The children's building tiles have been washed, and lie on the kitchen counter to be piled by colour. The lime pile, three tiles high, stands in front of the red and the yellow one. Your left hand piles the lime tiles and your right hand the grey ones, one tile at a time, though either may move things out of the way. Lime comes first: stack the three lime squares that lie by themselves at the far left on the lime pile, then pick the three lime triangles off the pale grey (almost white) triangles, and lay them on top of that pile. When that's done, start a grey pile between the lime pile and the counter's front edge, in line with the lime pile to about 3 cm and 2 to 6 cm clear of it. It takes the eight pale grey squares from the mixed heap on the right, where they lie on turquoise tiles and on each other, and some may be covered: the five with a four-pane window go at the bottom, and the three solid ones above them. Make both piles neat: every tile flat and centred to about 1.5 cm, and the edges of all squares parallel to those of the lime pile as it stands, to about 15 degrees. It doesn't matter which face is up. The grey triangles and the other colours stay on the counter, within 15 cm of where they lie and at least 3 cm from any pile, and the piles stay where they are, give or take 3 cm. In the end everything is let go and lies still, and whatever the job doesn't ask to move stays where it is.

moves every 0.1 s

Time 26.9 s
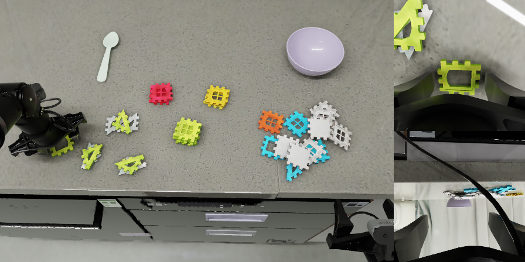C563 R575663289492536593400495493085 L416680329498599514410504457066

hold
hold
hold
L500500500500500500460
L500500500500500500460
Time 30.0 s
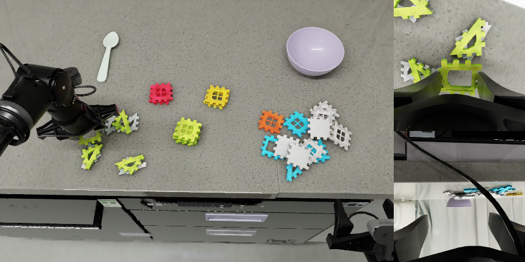C563 R575663289492536593400495493085 L439669331502599516403505478047

L575495506500534501490
L576495506501536501490
L577495506501531501490
L577494507501527501490
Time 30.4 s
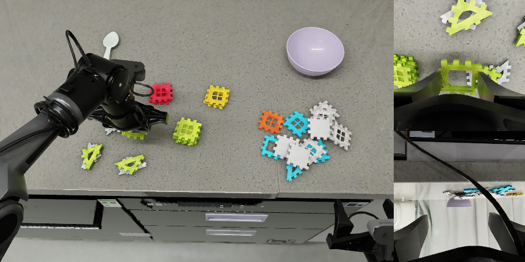C563 R575663289492536593400495493085 L465667332507599516402504517047

L574495506502516499490
L570495506503508498490
L551505505501502499490
L534513504
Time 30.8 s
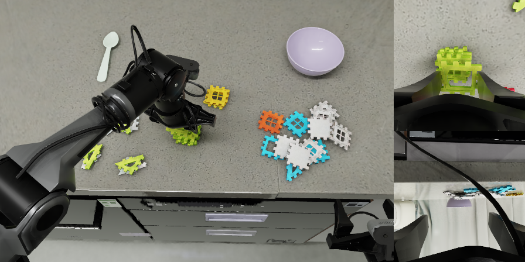C563 R575663289492536593400495493085 L487668332510598516405505530047

L515516503499498501490
L505514502499498501490
L501505503
L501499504
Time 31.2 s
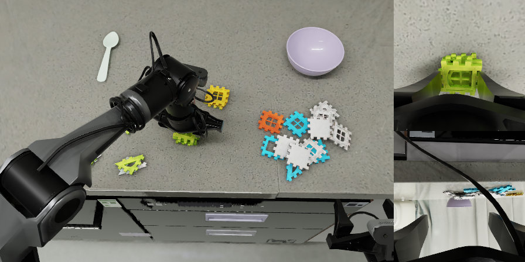C563 R575663289492536593400495493085 L489673332508599512404504529047

L501496504503499499490
L501496504503499499490
L501496504503499499490
L501496504503499499490
L501497503
